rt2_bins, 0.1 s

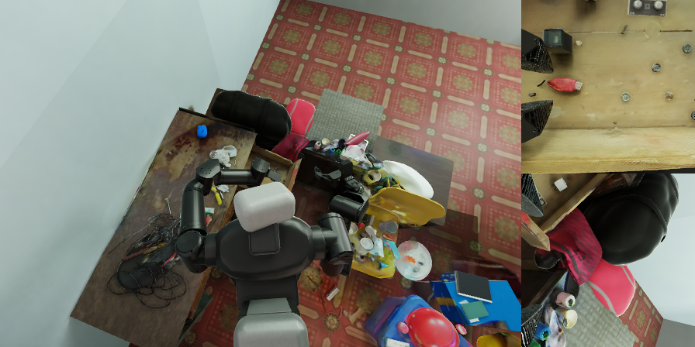R 381 -332 122, 78 23 -58, 29 -96 1, 92. L 400 32 -126, 5 15 -99, -90 44 2, 30. Camera 4 3 1162, 31 -1 -95, -7 -100 -1

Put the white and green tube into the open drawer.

0 128 128 128 128 128 128 0 126 125 149 127 129 129 171
